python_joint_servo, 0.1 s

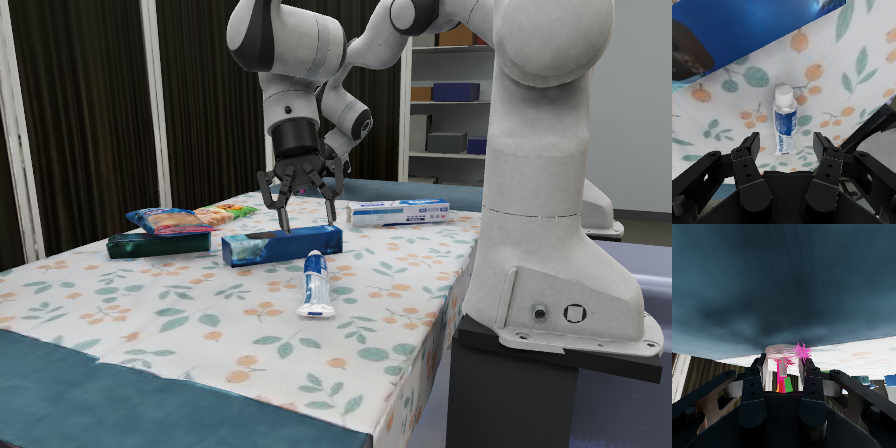R joints -14 52 -13 -91 78 113 -3, 678 -368 22, 38 73 -57, -89 46 0, 35. L joints 6 4 -21 -149 19 125 -9, 324 210 92, -34 35 -87, -89 -43 17, 60. Camera -31 873 282, 41 -88 -25, -91 -42 -1
right.servo_j([-0.244, 0.916, -0.220, -1.581, 1.356, 1.966, -0.048])
right.gripper.move(0.035)
left.servo_j([0.109, 0.063, -0.371, -2.597, 0.333, 2.177, -0.150])
left.gripper.move(0.060)

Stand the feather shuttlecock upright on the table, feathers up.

right.servo_j([-0.236, 0.872, -0.227, -1.618, 1.349, 1.963, -0.040])
right.gripper.move(0.000)
